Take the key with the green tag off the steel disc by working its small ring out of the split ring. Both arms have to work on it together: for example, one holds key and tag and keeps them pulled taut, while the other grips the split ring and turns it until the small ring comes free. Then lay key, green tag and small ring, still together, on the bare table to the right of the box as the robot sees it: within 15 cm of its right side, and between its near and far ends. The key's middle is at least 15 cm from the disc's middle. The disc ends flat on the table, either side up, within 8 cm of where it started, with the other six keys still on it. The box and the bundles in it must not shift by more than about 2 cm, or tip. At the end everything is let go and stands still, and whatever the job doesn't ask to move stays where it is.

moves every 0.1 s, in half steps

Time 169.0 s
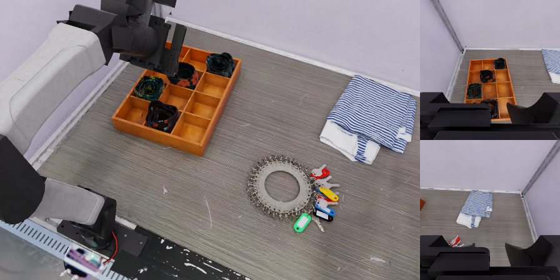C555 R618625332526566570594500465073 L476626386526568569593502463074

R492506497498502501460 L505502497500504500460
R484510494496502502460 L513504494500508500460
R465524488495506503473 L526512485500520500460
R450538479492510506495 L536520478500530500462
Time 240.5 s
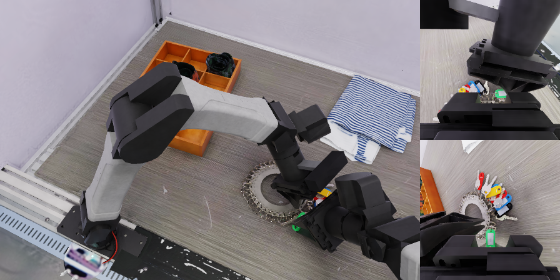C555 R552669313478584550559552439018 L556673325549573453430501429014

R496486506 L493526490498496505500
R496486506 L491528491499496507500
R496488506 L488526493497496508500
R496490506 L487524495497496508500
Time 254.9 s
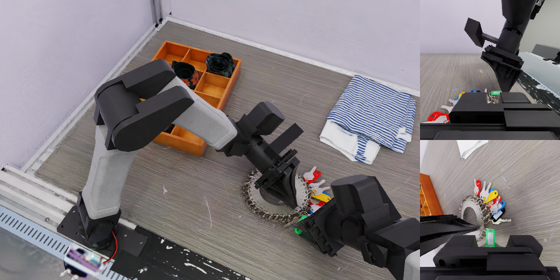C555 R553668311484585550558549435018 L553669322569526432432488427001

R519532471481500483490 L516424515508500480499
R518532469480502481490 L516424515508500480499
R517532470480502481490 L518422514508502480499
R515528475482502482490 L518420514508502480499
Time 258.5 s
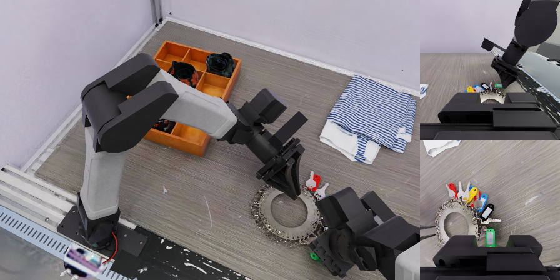C555 R561674300507593537562525425018 L553663325570532436436489424013

R447466534542486564490 L519506471535510523500
R451464537544484563490 L518514467539510530500
R451460537545482563490 L512522470541508536500
R452456538547480562490 L506532475543508539500
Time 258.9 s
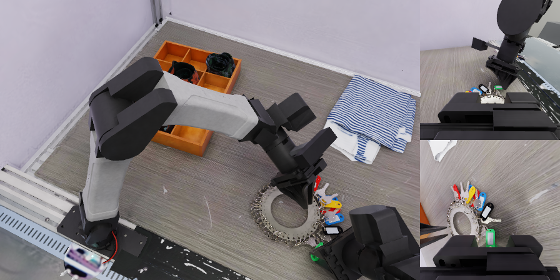C555 R562675299487587548552547428018 L558663319561551440432495427013

R452452538548480559490 L502538477544506541500
R454448538546480549490 L499534480543506539500
R455446537541478540490 L499528483540506537500
R459448535536480529490 L497520490533504528500
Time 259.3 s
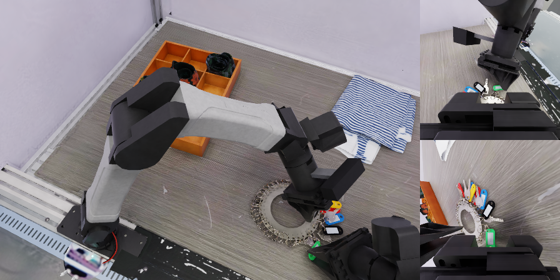C555 R560674300472579555542561433018 L560667314547572449430496429013

R465450534533482522490 L497516495529504524500
R468454531531484518490 L496514497526504521500
R473456531529486515490 L500510496522504518500
R474458530528488513490 L503506492520504515500
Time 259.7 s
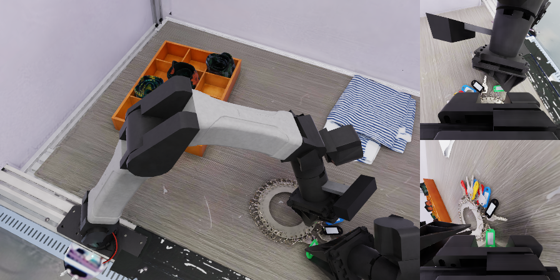C555 R559673300468577555542564435018 L560670313538582457429496430013

R477460531528488513490 L505502491519506513500
R477460531528488513490 L506502490517506512500
R477460531528488511490 L506500495512504507500
R479460530528490511490 L503498496509504505500
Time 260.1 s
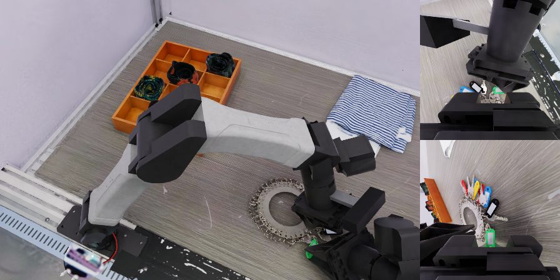C555 R559673300467576556542564436018 L560671312532587463428496431013

R479460530526490512490 L502496499
R479462530526490512490 L506494499
R479462530526490512490 L510492497
R479462530526490512490 L511492495
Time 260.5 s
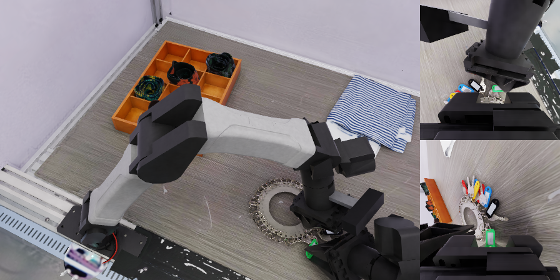C555 R559673300467576556542565436018 L559671312530588464428496430013

R479462530526490512490 L511492495502504495500
R479462530526490512490 L513492496502504495500
R481464529525490510490 L513492494502504495500
R484468527523492507490 L513492494500504496500
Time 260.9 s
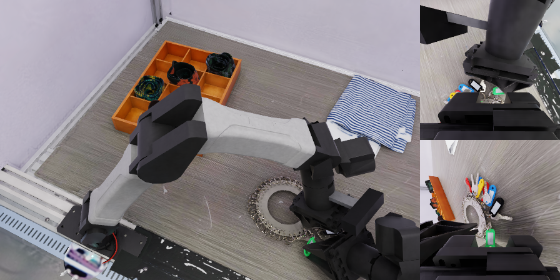C555 R557672301463573557541568439018 L559671312530588464428496430013

R490472525520496506490 L513492494500504496500
R491474522518498505490 L513492494500504496500
R492476521517498503490 L513492494500504496500
R492476521515498504490 L513492494500504496500
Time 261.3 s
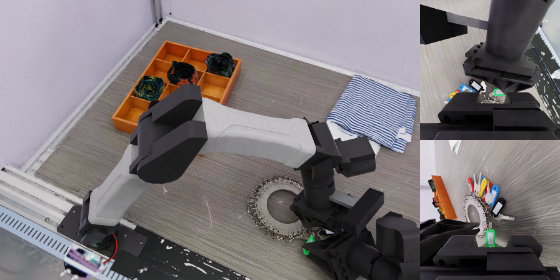C555 R557671301463572558541569441018 L559671313530588464428496431013

R492478521515498504490 L511492495500504496500
R492478521515498504490 L506494495
R492478521515498504490 L503498496
R492478521515498504490
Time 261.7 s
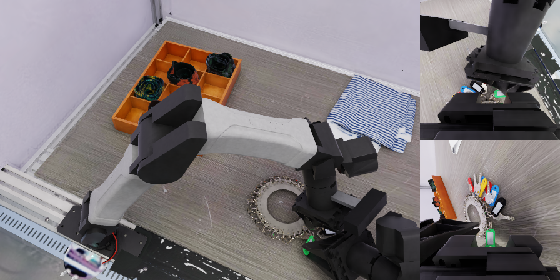C555 R557671301462572558541569441018 L560670312531588464427497431013

R492478521515498504490
R494480520514498502490
R496484515510498502490
R497490508507500501490 L503498496
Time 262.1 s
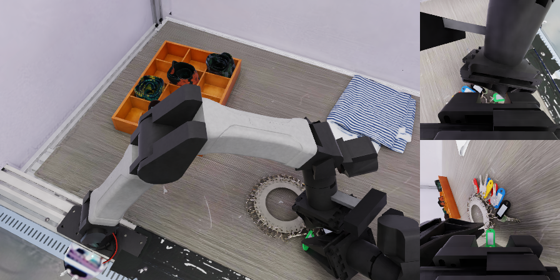C555 R556669303461569561541572444018 L560670312531588464427497431013

R498492505
R498494505
R500496504
R500496504
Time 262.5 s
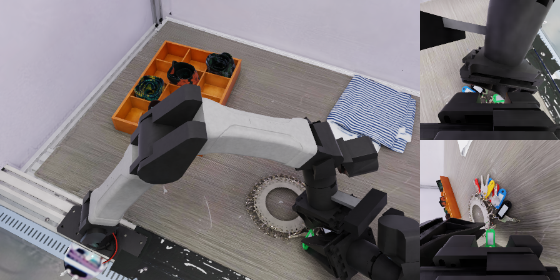C555 R556669303461568562541573445018 L561670312531588464427497432013

R500496504
R500496504
R500496504
R500496504
R500496504 L496502500
R500496504 L494502501
R500496504 L490502503
R500496504 L484504503
R500498504 L484506503
R500498504 L481510502
R500494504 L482510504
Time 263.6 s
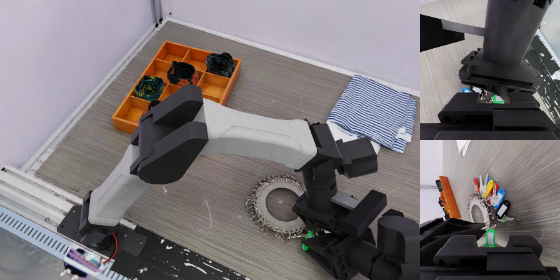C555 R556670303461569561541573445018 L561671311531587462426497432013

R501492506 L484512503
R500490509 L484510503
R500490509 L485510505
R500488509 L485510505
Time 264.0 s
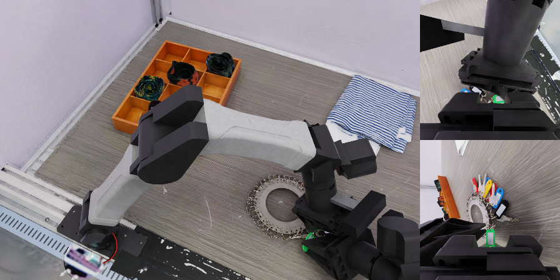C555 R556670303461569561541572444018 L561672311532587462426497432013

R500488509 L485510505
R498488510 L483510506504498503486
R498488510 L483508506504496503486
R497486508 L486508507505496502500
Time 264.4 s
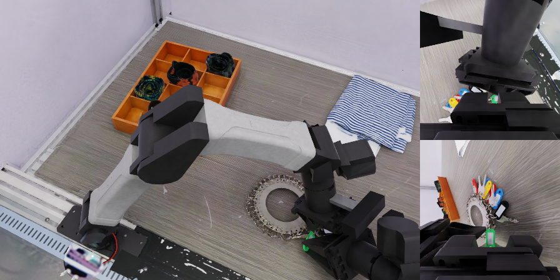C555 R557670303462569561541572444018 L561672311531587462426497433000

R497488508 L486506507
R497488508 L486506507
R495486509 L486504507
R495486509 L486504507
R495486509 L486504507
R495486509 L486504507
R495486509 L486504507
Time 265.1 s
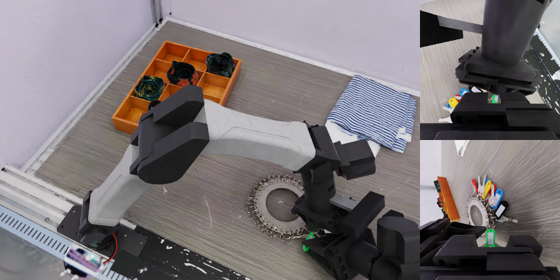C555 R557670303462569561541572444018 L561672311531587462426497432000

R495486509 L486504507
R495486509 L487504506
R495486509 L487502504
R497486508 L487502504
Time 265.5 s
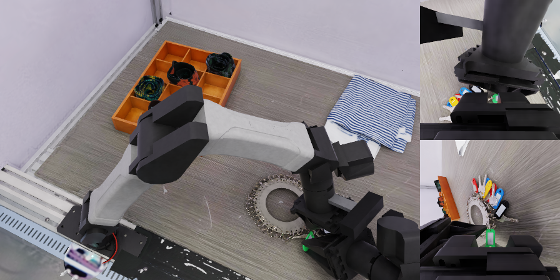C555 R556670303462569561541572444018 L560673312532587463427498432000

R498488510 L488500503
R499490507 L489498501
R501492506 L491496500
R500494504 L491496500
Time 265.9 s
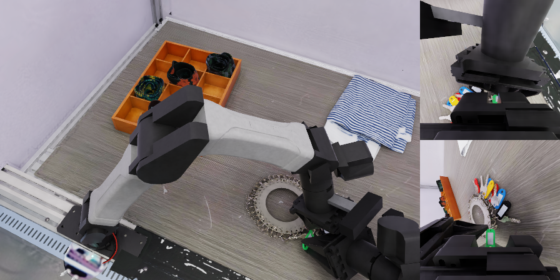C555 R556669303461568562541573445018 L560673312531588464427498432000

R500494504 L490496498
R500494504 L490496498
R500494504 L490496498
R500494504 L490496498
R500494504 L490496498
R500494504 L490496498
R500494504 L492494497
R503494505 L495492498
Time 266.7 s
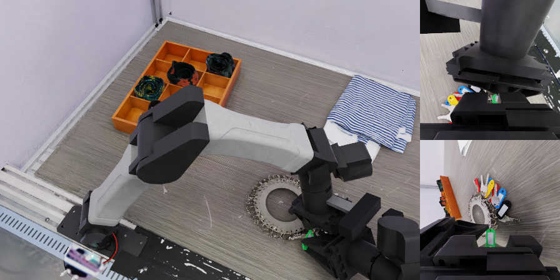C555 R556669303461568562541573446018 L559674312530588464427498432000

R503494505 L496490497
R502496504 L496490497
R502496504 L496490497
R502496504 L496490497
R502496504 L496490497
R502496504 L496490497
R503496505 L497490499
R504496505 L499492498
R504496505 L499492498
R504496505 L499490498499500498514
R504498503 L499490498499500498514
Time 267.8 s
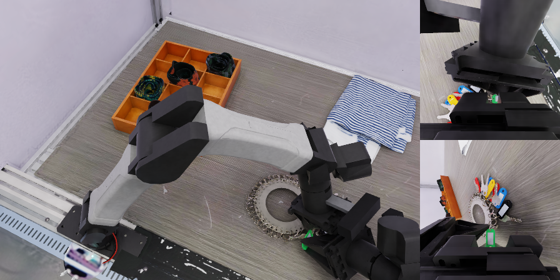C555 R555669303459568562540574446018 L559674312531588465427498432008

R504500503 L499488498499500498513
R510502506 L496488491
R512504506 L498488492
R512506506 L499488494
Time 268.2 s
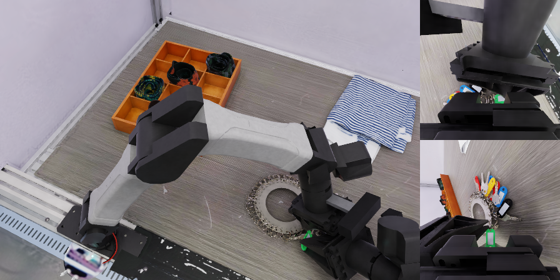C555 R555669303459567561540574446018 L560674313531589466427499431013

R513508505 L502490495
R513510505 L505490496
R513510505 L505490497
R512510503 L505490497
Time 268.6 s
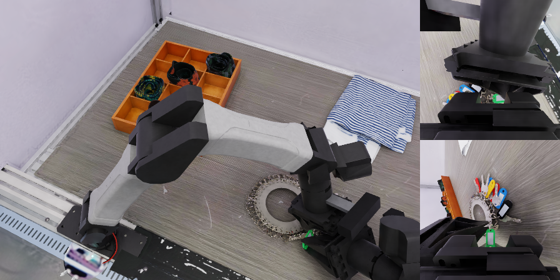C555 R556668304460567562539574446018 L559674313531589466427498431013

R509512500 L507490497
R507514497 L512490497
R506516495 L513490498
R506516495 L513490498
R505516493 L513490498
R505516493 L513490498
R505516493 L513490498
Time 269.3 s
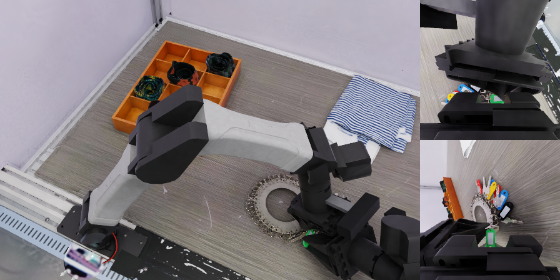C555 R556668304460566563539575447018 L559674313530589465427498431013

R505516493 L513490498
R507516492 L514490498
R507516492496500495490 L514492498
R506518490494500496490 L513496498
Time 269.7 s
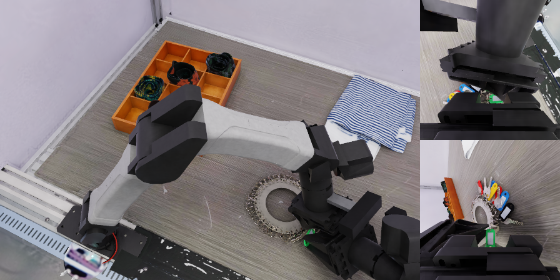C555 R557668305460566564540575448018 L559673313530589465427498431013

R504518489494498496490 L513500498
R504516489495500498490 L511502499
R504516489495500498490 L511502499
R504516489493500499490 L511502499
R504516489493500499490 L511502499
R504516489493500499490 L511502499
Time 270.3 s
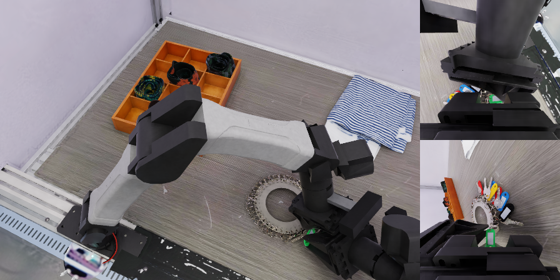C555 R557668305460566564540575448018 L559672312530589465427498432013

R504516489493500499490 L511502499
R502516490493500499490 L509502500
R501514488495498498490 L509502500
R501514488 L507504501
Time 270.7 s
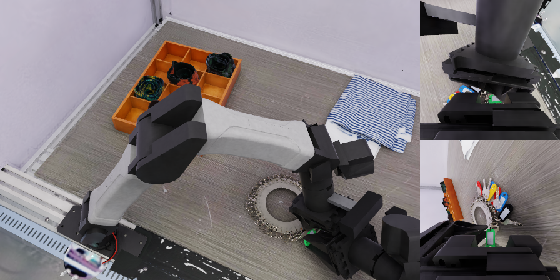C555 R557668305461566564540575447018 L559672312530588464427497432013

R499514489 L507504501
R499512489 L507504501
R499512489 L508504503
R499512489 L508504503
R501514488 L508502503
R502514486 L508502503
R506516484 L509500505
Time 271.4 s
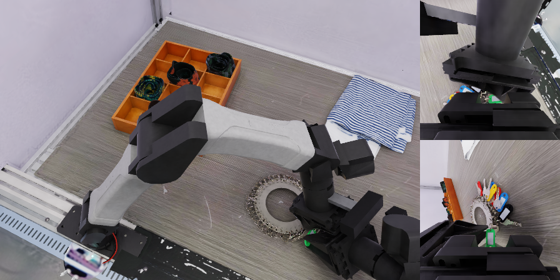C555 R557668305461566564541575448018 L560672312530588464427497432013

R507520481494500501490 L512500506
R508522476494498501490 L511498508
R507526472492498502490 L509498509
R506526471492496502490 L505498511
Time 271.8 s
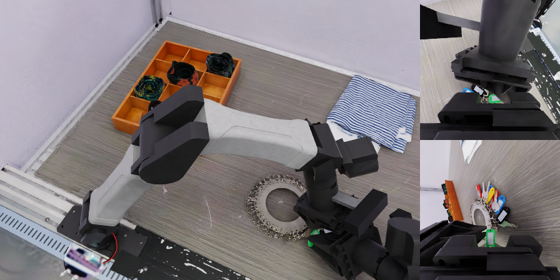C555 R559669305462565566540576448018 L562671312532587463427498432013

R503526470491496500490 L503500510
R501528469489494501490 L498504510
R500528467487494502490 L494504512
R498528468487496502490 L494506512
